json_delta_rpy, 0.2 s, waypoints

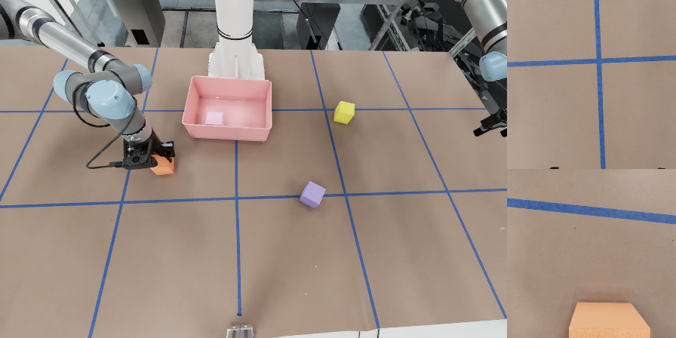R 464 -270 48, -1 0 -100, 11 -99 0, 58. L 476 798 197, -1 2 -100, -4 -100 -2, 87. Camera 801 8 698, -41 7 -91, 5 100 5

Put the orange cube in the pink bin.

{"right": {"position": {"x": -15.3, "y": 11.4, "z": 61.6}, "rotation": {"roll": 0.0, "pitch": -0.1, "yaw": -0.1}, "grip": 0.20}}
